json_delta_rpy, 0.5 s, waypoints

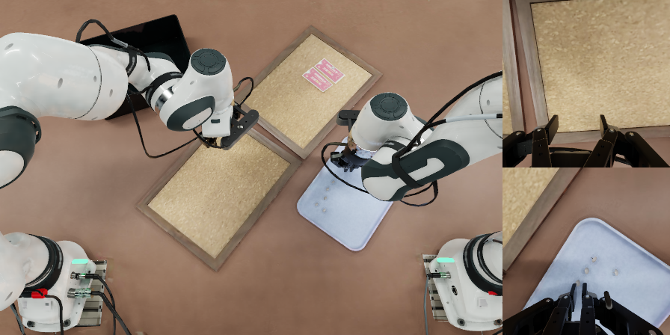R 269 -252 30, 0 -1 -100, -4 -100 1, 13. L 356 108 65, -1 1 -100, -73 68 1, 65. Camera -91 12 1038, 34 1 -94, 0 -100 -1

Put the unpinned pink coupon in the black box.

{"right": {"position": {"x": 155.7, "y": 14.9, "z": 29.9}, "rotation": {"roll": 0.2, "pitch": 0.0, "yaw": 32.1}, "grip": 0.11}, "left": {"position": {"x": -0.2, "y": -0.1, "z": 0.0}, "rotation": {"roll": 0.0, "pitch": 0.1, "yaw": 0.1}}}
